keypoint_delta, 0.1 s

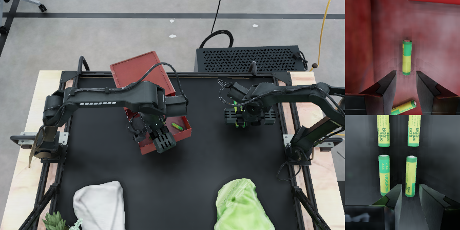R 282 1019 431, -1 100 1, 100 1 -1, 19. L -55 856 338, 6 100 0, -44 3 90, 21. Camera 1037, -1 91 42, 100 1 0

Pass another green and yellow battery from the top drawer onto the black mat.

R499485500495500500504500500 L502513500494501504498501496
